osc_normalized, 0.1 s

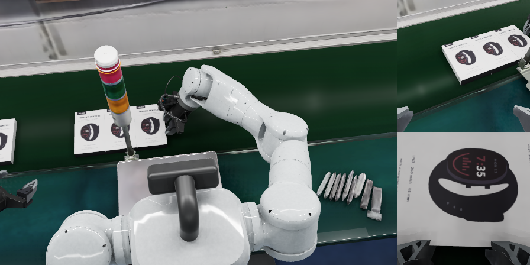R 520 18 22, 5 47 -88, 100 1 6, 42. L 254 401 258, 74 -33 -59, -41 -91 -1, 79. Camera -307 17 1288, 53 -7 -85, -12 -99 0

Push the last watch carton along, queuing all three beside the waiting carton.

[-0.001, 0.040, 0.000, 0.026, 0.005, 0.003, -0.08, 0.000, 0.000, 0.000, 0.000, 0.000, 0.000, -1.00]
